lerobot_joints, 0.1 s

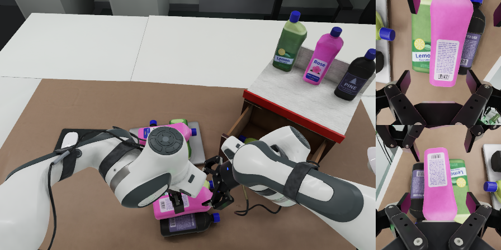R joints 33 -17 5 -146 59 136 -105, 314 -14 166, -12 65 -75, 98 22 2, 88. L joints -29 -20 -24 -138 -3 124 22, 303 70 162, 9 2 -100, -93 -36 -9, 88. Camera -4 -7 924, 60 6 -80, 8 -100 -1
{"right_j1.pos": 32.7, "right_j2.pos": -17.4, "right_j3.pos": 5.4, "right_j4.pos": -145.6, "right_j5.pos": 58.9, "right_j6.pos": 135.8, "right_j7.pos": -104.8, "right_grip.pos": 100, "left_j1.pos": -29.1, "left_j2.pos": -19.9, "left_j3.pos": -24.3, "left_j4.pos": -138.5, "left_j5.pos": -3.2, "left_j6.pos": 123.5, "left_j7.pos": 21.6, "left_grip.pos": 100}

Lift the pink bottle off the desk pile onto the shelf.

{"right_j1.pos": 34.3, "right_j2.pos": -14.6, "right_j3.pos": 5.4, "right_j4.pos": -146.0, "right_j5.pos": 64.1, "right_j6.pos": 138.1, "right_j7.pos": -113.5, "right_grip.pos": 100, "left_j1.pos": -30.5, "left_j2.pos": -18.6, "left_j3.pos": -24.6, "left_j4.pos": -141.2, "left_j5.pos": -4.2, "left_j6.pos": 128.6, "left_j7.pos": 24.5, "left_grip.pos": 100}
